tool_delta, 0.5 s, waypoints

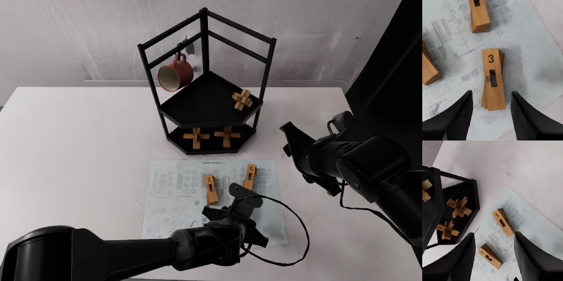R 185 453 269, -3 83 56, 59 47 -66, 41. L 66 633 184, 23 87 43, 88 0 -48, 39. Camera 715, -1 82 57, 100 1 0

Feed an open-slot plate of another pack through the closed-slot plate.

R500500500500500500499 L472504539508499488501
